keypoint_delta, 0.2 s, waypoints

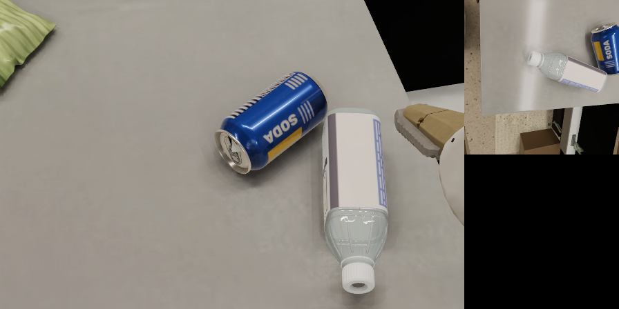R 164 517 316, -18 94 29, -27 -34 90, 162. Camera 666, 0 80 60, 100 0 0

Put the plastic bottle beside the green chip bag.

R498508501532503540472490485
